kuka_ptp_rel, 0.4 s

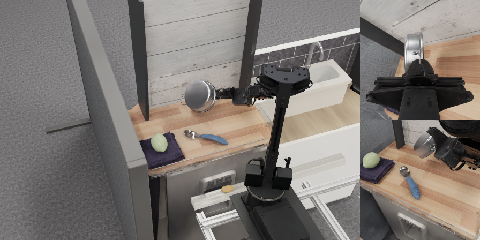R joints -27 7 41 85 61 96, 323 -12 112, 64 64 -42, 25 -69 -68, 3. Camera -561 416 978, 67 -23 -71, -33 -95 0

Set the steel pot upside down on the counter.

PTP_REL {A1 -3.79, A2 0.28, A3 0.52, A4 0.25, A5 0.01, A6 32.48}
GRIP(0.0)
